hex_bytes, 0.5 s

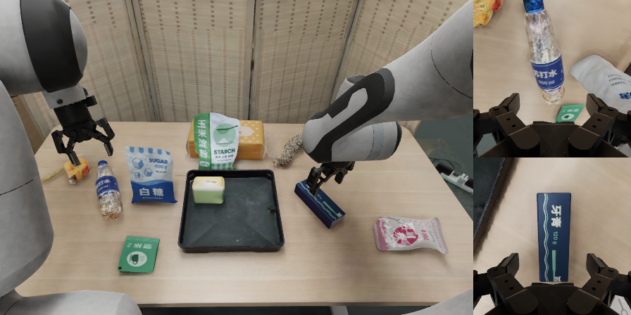R 268 621 539, 0 100 0, 86 0 50, 85. L -378 577 588, 26 90 -36, 95 -17 27, 85. Camera 722, 2 69 72, 100 -3 0

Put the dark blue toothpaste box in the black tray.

80F80A7F68008008000008647AD88B7CC80275D00B
